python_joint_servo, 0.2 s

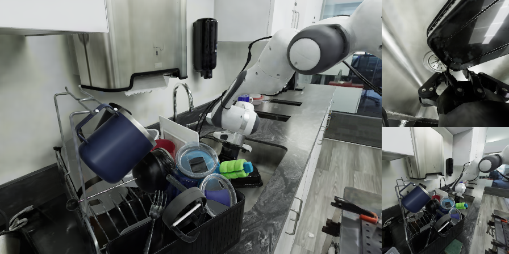R joints -10 63 -14 -87 53 133 -150, 617 -182 36, 9 38 -92, -100 4 -8, 46. Camera 248 568 586, 54 -77 -35, -82 -58 0
arm.servo_j([-0.174, 1.096, -0.251, -1.521, 0.921, 2.322, -2.610])
arm.gripper.move(0.046)

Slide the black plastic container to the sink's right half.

arm.servo_j([-0.169, 1.078, -0.257, -1.538, 0.897, 2.310, -2.594])
